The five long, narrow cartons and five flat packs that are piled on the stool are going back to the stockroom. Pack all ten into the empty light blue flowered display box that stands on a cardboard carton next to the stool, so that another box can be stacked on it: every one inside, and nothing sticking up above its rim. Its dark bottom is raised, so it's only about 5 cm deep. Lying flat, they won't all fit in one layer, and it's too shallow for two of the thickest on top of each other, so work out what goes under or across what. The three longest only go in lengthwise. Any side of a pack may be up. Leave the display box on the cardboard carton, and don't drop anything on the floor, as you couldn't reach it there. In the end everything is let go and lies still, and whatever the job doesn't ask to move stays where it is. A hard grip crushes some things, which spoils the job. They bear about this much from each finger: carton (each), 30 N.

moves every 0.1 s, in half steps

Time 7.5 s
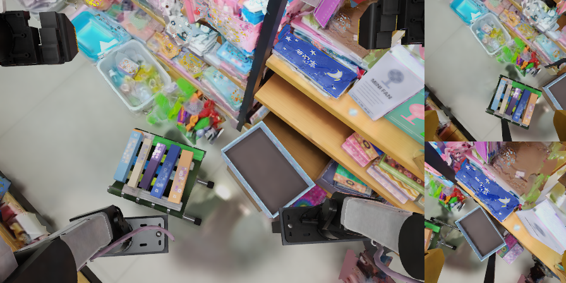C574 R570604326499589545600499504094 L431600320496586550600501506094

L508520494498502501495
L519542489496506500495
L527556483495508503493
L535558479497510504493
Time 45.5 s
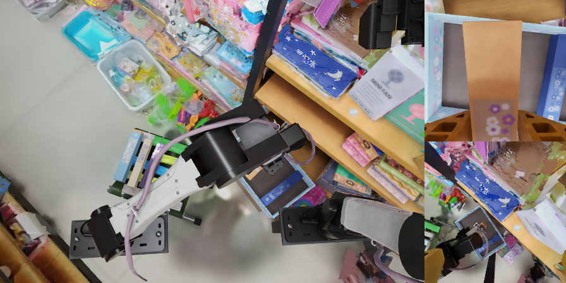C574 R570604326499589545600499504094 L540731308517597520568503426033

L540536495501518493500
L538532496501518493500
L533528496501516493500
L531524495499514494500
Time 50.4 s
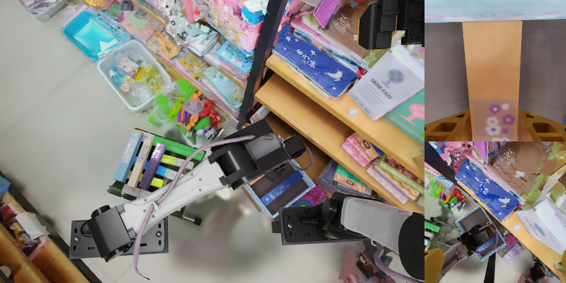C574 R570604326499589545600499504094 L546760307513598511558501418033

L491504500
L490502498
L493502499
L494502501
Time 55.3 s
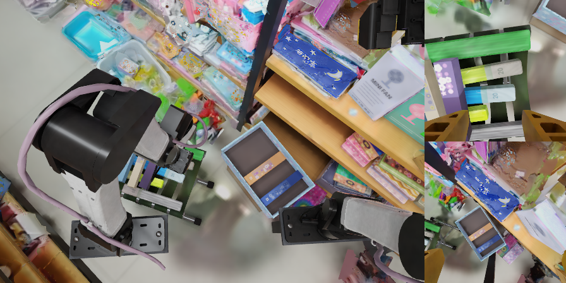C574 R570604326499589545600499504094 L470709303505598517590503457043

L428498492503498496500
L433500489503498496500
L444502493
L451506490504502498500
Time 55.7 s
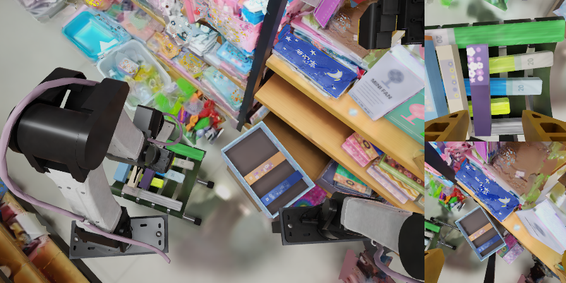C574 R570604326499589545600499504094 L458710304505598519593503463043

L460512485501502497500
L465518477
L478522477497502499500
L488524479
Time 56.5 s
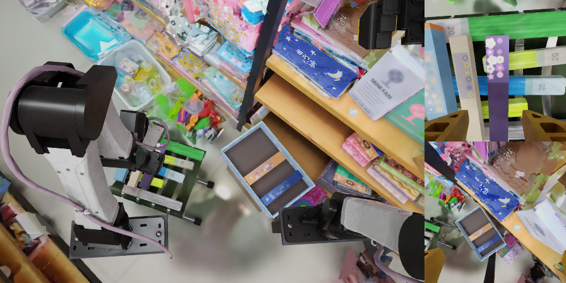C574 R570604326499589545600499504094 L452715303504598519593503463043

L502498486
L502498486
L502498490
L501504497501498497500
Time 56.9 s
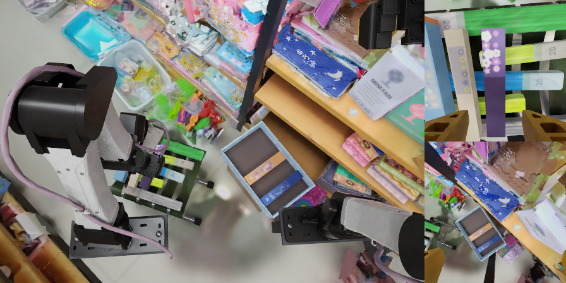C574 R570604326499589545600499504094 L452715301505598519593502463043

L501510502
L499512498
L499516494
L499516498
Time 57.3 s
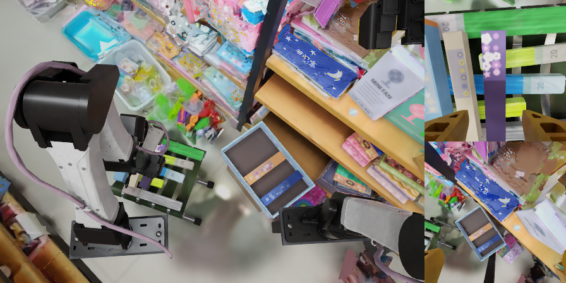C574 R570604326499589545600499504094 L453716301506598520593502463043

L499516498
L500516500
L500510504
L500506504
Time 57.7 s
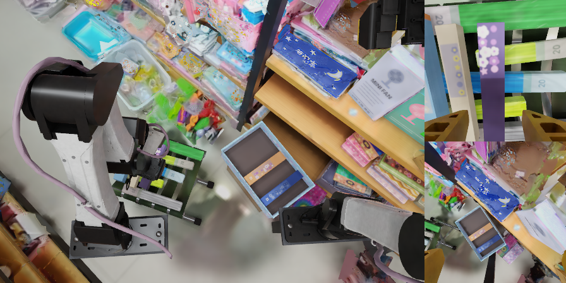C574 R570604326499589545600499504094 L452719300506598518593502463043

L500502509
L500502509
L500502509
L500502509
L500500509
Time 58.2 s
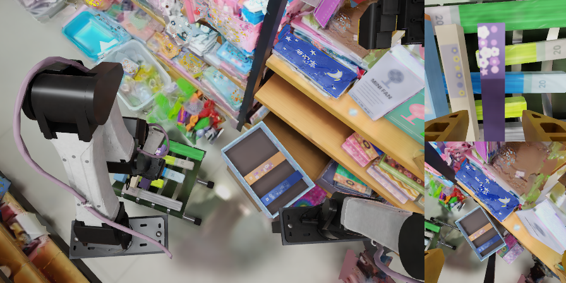C574 R570604326499589545600499504094 L452719300506598519593502463043

L500500509
L500500504
hold
hold
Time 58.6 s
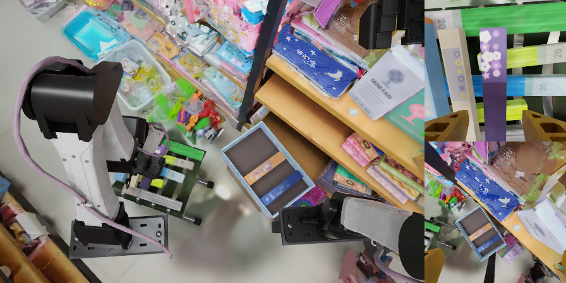C574 R570604326499589545600499504094 L452719301506598519593502463043

hold
L500514500
L499528503
L498536501
L499532498
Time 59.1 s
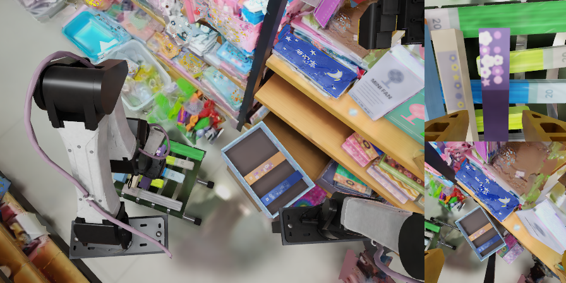C574 R570604326499589545600499504094 L452723302506598519593502464043

L499520498
L499516498
L500514500
L500514500
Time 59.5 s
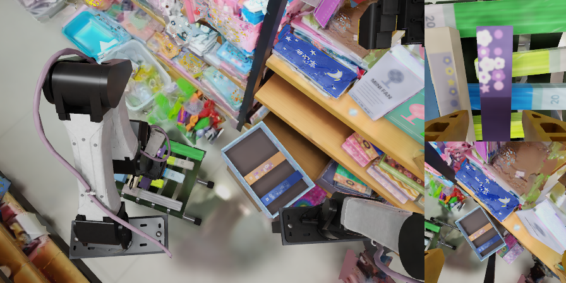C574 R570604326499589545600499504094 L452726302506598519593502464043

L501514497
L501514497
L501510497
L501510497
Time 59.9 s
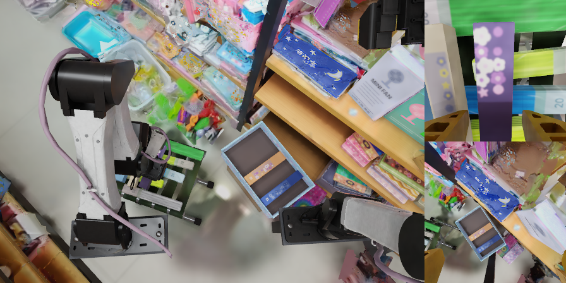C574 R570604326499589545600499504094 L452729302506598519593502464043

L502510499
L501508497
L500504496
L498502496
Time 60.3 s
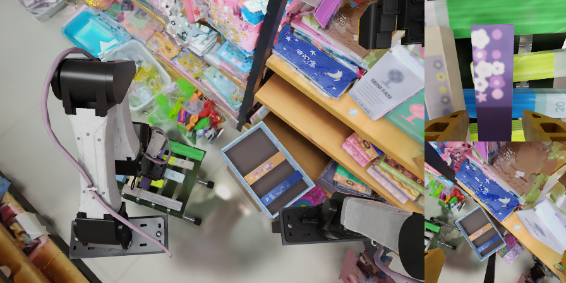C574 R570604326499589545600499504094 L452730302506598520593501464043

L498502496
L498502496
L498502496
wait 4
L499500498500500500495
L499500498500500500495
L499500498500500500493
L501498502500500500493
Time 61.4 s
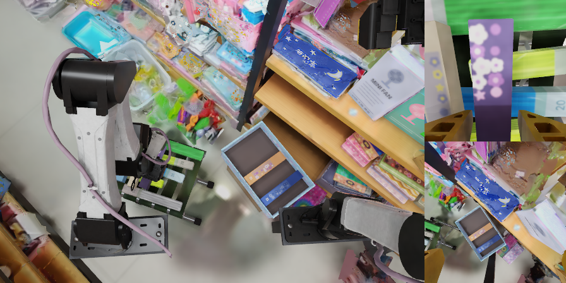C574 R570604326499589545600499504094 L452730301506598519593501464034

L501498502500500500493
L501498502502500499493
L501498502502500499493
L501498502500500500493
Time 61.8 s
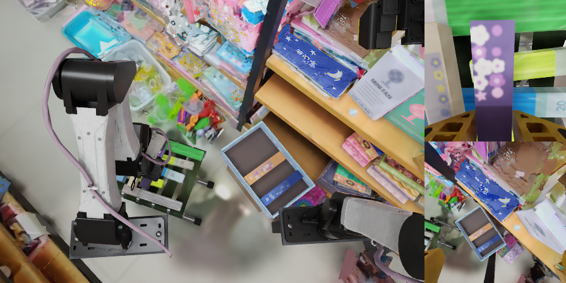C574 R570604326499589545600499504094 L452730301506598519593501464026

L500498500500500500493
L500498500500500500495
L500498500500500500495
L500478515506500499506
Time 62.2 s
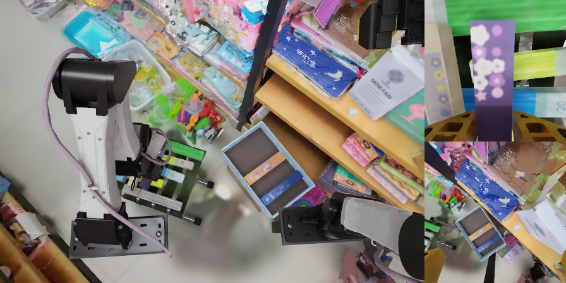C574 R570604326499589545600499504094 L452730301506598519593501464026

L503458530511500499500
L507438534513500499500
L509430524509500500500
L533438513504504500500
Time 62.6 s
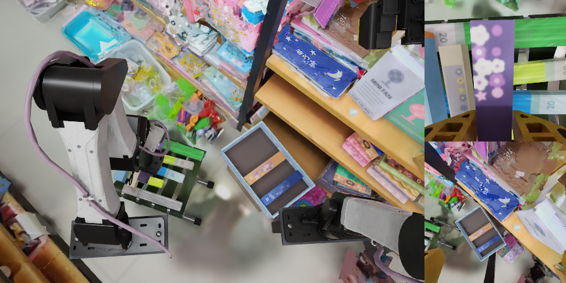C574 R570604326499589545600499504094 L453721305506597522593502464026

L556444516504508498500
L576458520504510498500
L581468526505508497500
L585478535505508497500
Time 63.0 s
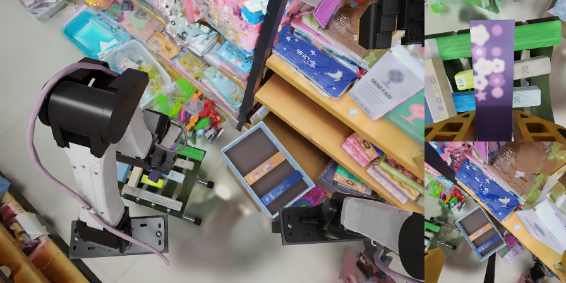C574 R570604326499589545600499504094 L464716304508598519589501455026

L585482540505508497500
L587484541505508497500
L589486540505508497500
L588490538505508497500
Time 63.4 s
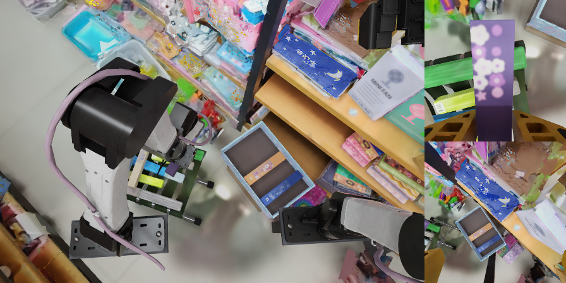C574 R570604326499589545600499504094 L478714309509598518586501448026

L586494533504510498500
L583502527500510500500
L583506521498510501500
L583508523500512500500
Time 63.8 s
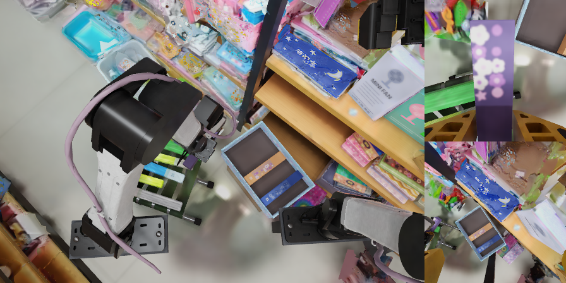C574 R570604326499589545600499504094 L492714313511598517582501442026

L583508523501512502500
L583510523501512502500
L583512523501514502500
L586516524500514500500
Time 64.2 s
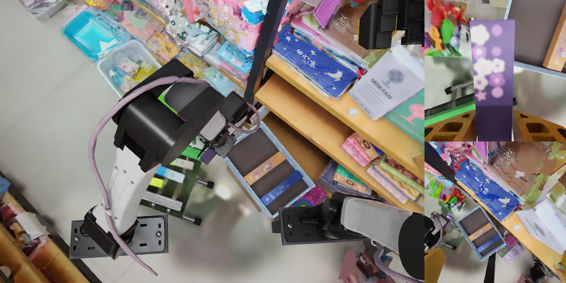C574 R570604326499589545600499504094 L505716316511598515577501436026

L586518524500514500500
L585524522502514499500
L585528522502516499500
L579538518500516500500
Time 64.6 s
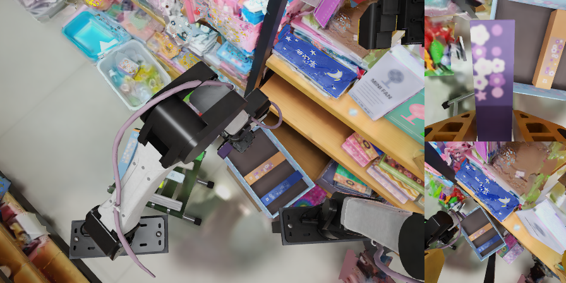C574 R570604326499589545600499504094 L518720320512598514572501431026

L575546518500516500500
L564554514500518500500
L557560509500518500500
L543560502500518500500
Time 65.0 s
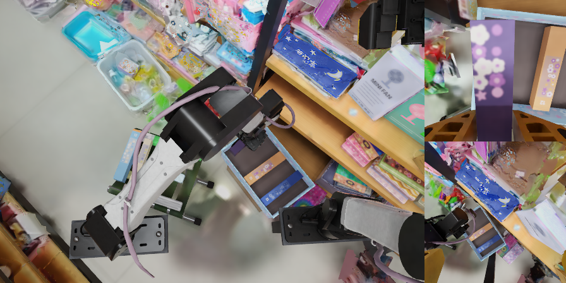C574 R570604326499589545600499504094 L527728323513598514567502426026

L533558500498518501500
L526552499500516500500
L522548501500516500500
L519542498499514498500
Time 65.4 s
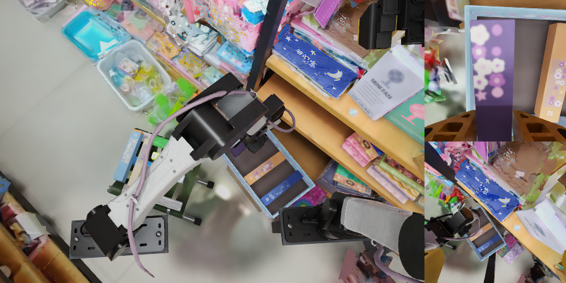C574 R570604326499589545600499504094 L529737324511599512563503423026

L519536498501514497500
L519524498500510496500
L519514498500508496500
L522506499500508496500
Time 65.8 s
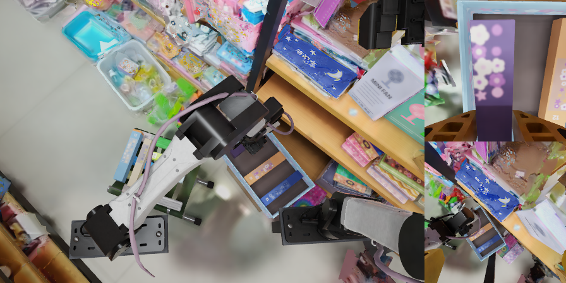C574 R570604326499589545600499504094 L529740323511599512562503421026

L520504500500508496500
L519506498500506496500
L516506497500506496500
L514506496
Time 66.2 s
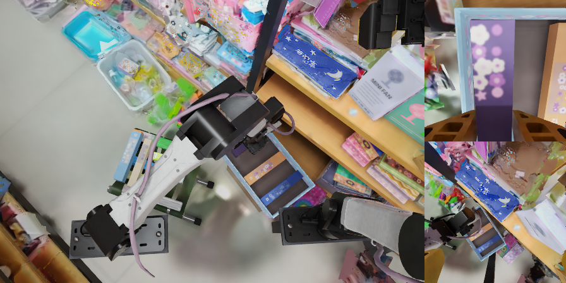C574 R570604326499589545600499504094 L530740324513598512560502420026

L509510496
L506514499
L502514499
L500516500
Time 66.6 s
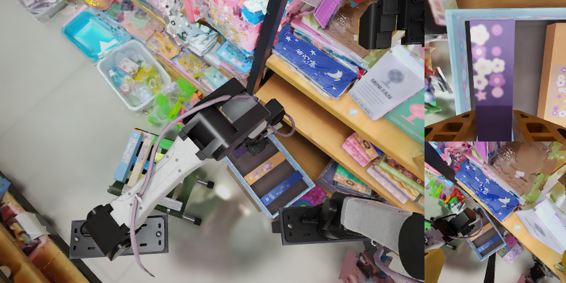C574 R570604326499589545600499504094 L531743323514598512559501419026

L500516500
L501514502
L501514502
L501508502
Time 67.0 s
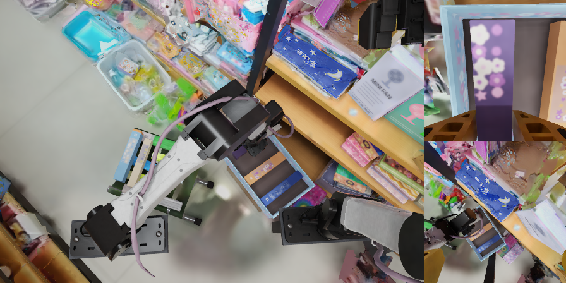C574 R570604326499589545600499504094 L531745323513598512559501419026

hold
hold
hold
L501518502501502502500
L499534503
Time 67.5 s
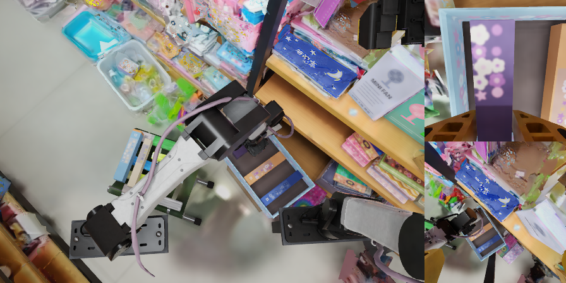C574 R570604326499589545600499504094 L532747324514598512559502419026

L496546500
L492548497
L496540500
L499530503
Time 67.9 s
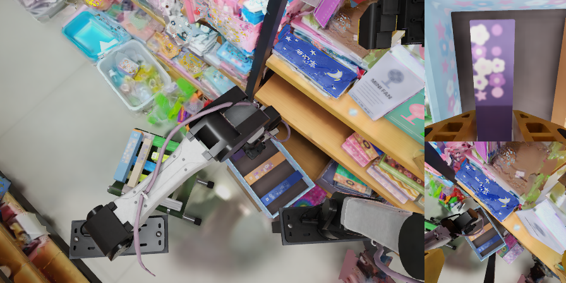C574 R570604326499589545600499504094 L531755323513599511558501419026

L502516504
L500514504
L500514504
L499514503
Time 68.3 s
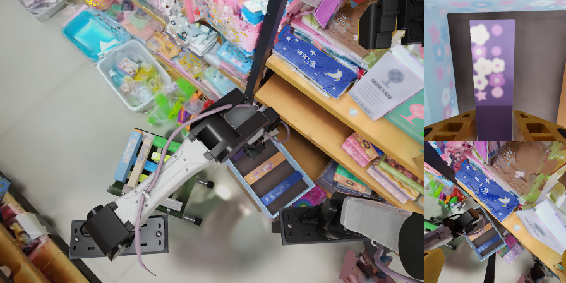C574 R570604326499589545600499504094 L531757323513598511558502419026

L496516502
L496516502
L498512501
L496510502
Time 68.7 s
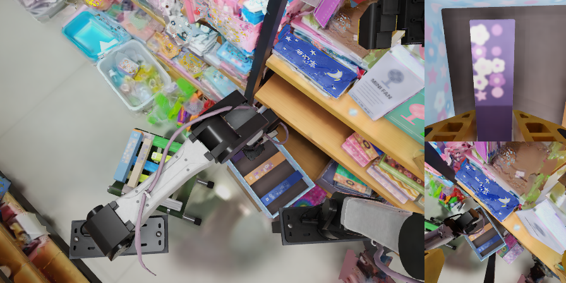C574 R570604326499589545600499504094 L531760323513598511558502419026

L499510503
L499508503
L499504503
hold
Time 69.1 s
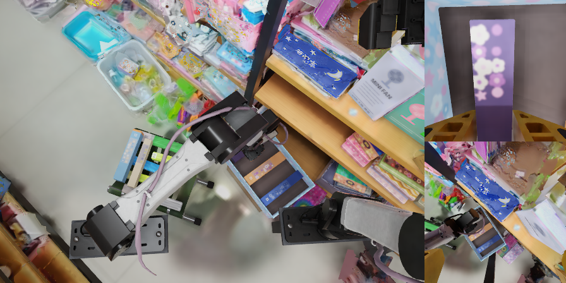C574 R570604326499589545600499504094 L531761323513598511558502419026

hold
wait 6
L498500501500498500514
L497500499500498500508
hold
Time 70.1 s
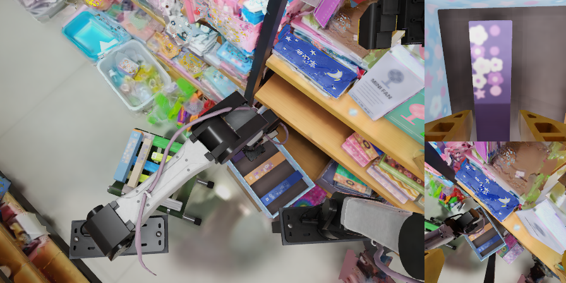C574 R570604326499589545600499504094 L531761323514598511558501419035

hold
L496500500
L496502500
L496502500
L510470513503500496500
L527438525507500492500
L525416521506500493500
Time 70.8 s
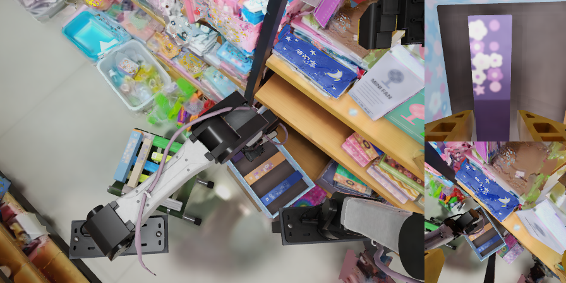C574 R570604326499589545600499504094 L531760323513598511558501419034

L527394525507500492500
L523368525507494492511
L509358515505490496511
L485352505503484496506
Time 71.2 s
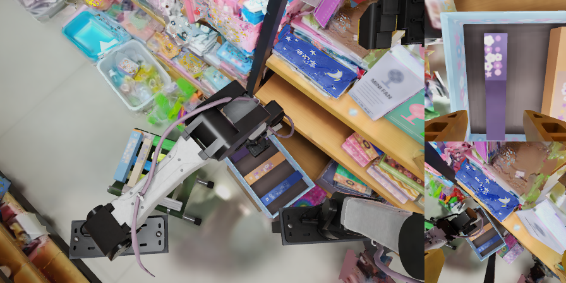C574 R570604326499589545600499504094 L532743324515598513560502420044

L470352503503480496500
L446360497502476499500
L427368499502474499500
L411390499500474500500
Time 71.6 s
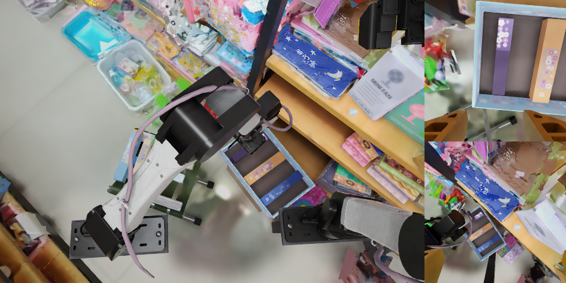C574 R570604326499589545600499504094 L523723321513598514568502426044

L407408499500476500500
L412430495500480500500
L414444491500482500500
L417452492502484499500
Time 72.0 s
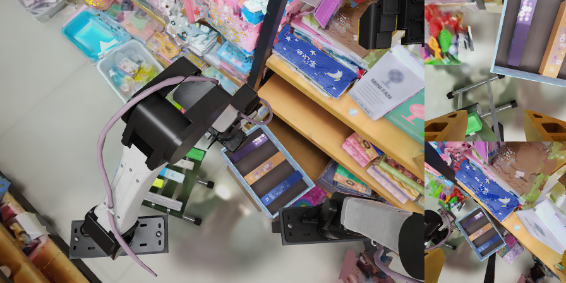C574 R570604326499589545600499504094 L507714319509599514575502434044

L420454498504484498500
L420458500504486498500
L420460500505488497500
L420466498505490497500
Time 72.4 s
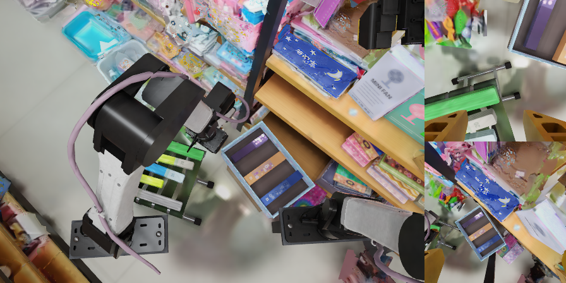C574 R570604326499589545600499504094 L493710317508599515581502442044

L416470495505490497500
L418476494504492498500
L418478494503492496500
L420482493503492496500
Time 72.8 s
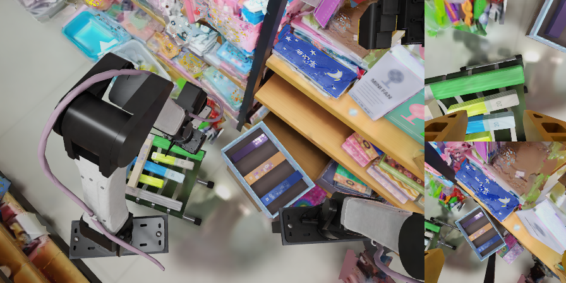C574 R570604326499589545600499504094 L479708316506599516586503450044

L420484493503494496500
L421486491503494496500
L422486490505496496500
L422488490505496496500
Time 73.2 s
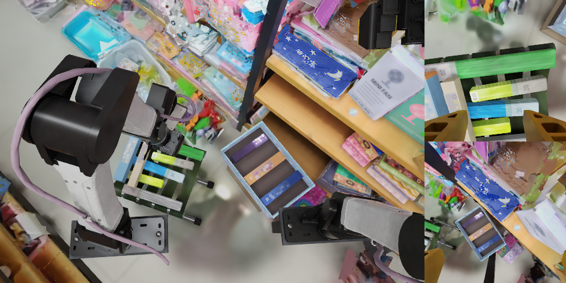C574 R570604326499589545600499504094 L464708314504598517590503457044

L424490489503496496500
L424492489503496496500
L425492491505498496500
L428494492505498496500
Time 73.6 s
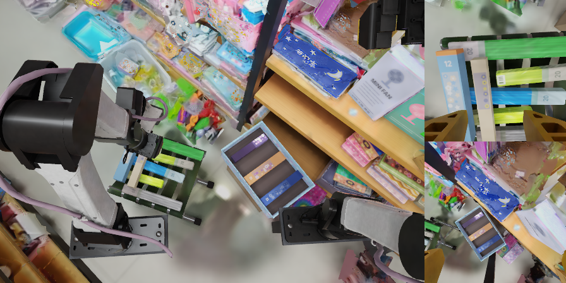C574 R570604326499589545600499504094 L449709312503599517594503465044

L430496493505500496500
L441500492505502496500
L449506491504502494500
L461512487500502496500
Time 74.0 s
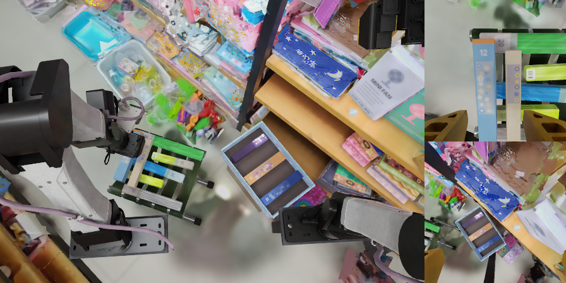C574 R570604326499589545600499504094 L438709313502598520595504470045

L468520484497502495500
L484512490500504496500
L491514495502504495500
L496516502502504495500
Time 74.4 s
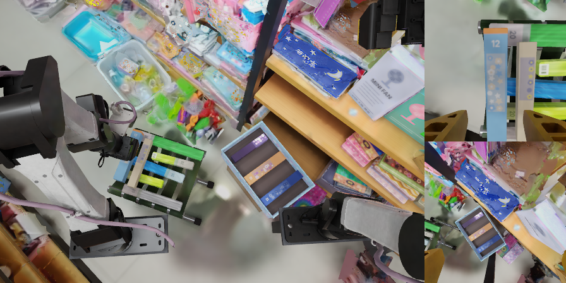C574 R570604326499589545600499504094 L434712311502598519595504470045

L500516496
L500506500
L500498509505502496500
L501496511505502496500
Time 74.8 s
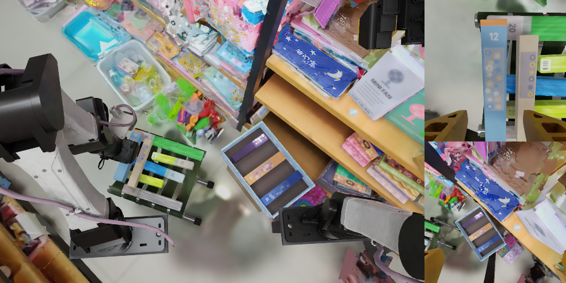C574 R570604326499589545600499504094 L434714310503598518595503470045

L502496510
L503496507
L502496508
L501504506
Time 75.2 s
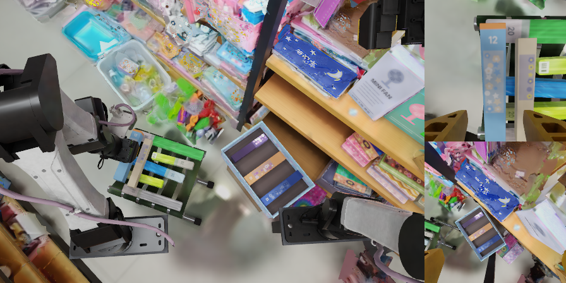C574 R570604326499589545600499504094 L434714311504598519595502470045

L501512506
L499514503500498500500
L500516500
L499514503
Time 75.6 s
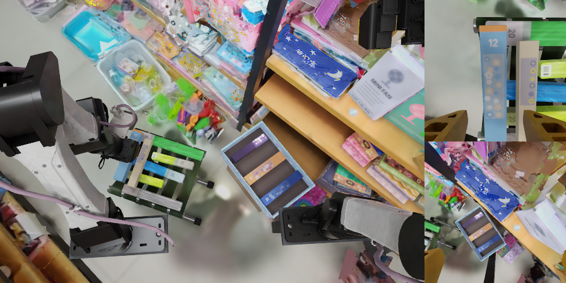C574 R570604326499589545600499504094 L434716311505598519595501469045

L499516503
L500514500
L500510500
L500504500
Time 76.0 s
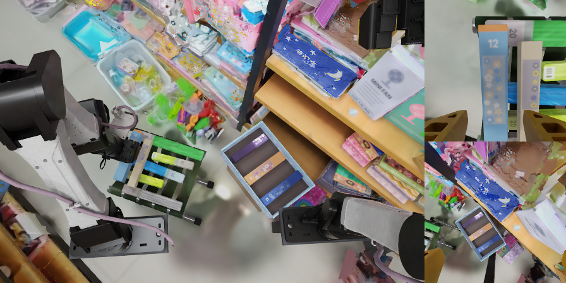C574 R570604326499589545600499504094 L434718311505598519595501469045

hold
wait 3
L498514501
L498526501
L499532498
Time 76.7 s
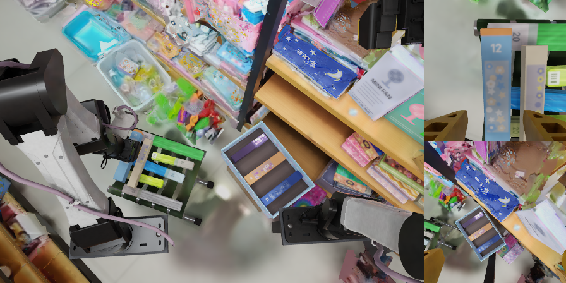C574 R570604326499589545600499504094 L434721312505598520595502470045

L500530496
L499526498
L499524498
L498516496
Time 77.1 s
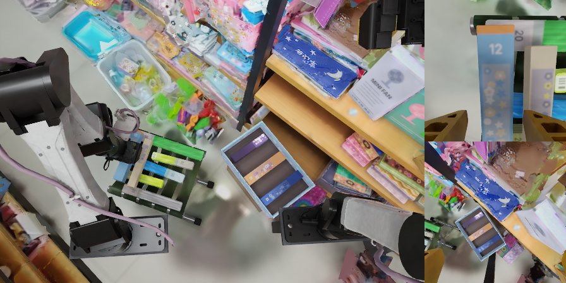C574 R570604326499589545600499504094 L434725312505598520595501470045

L498514496
L499514498
L499510498
L499510494
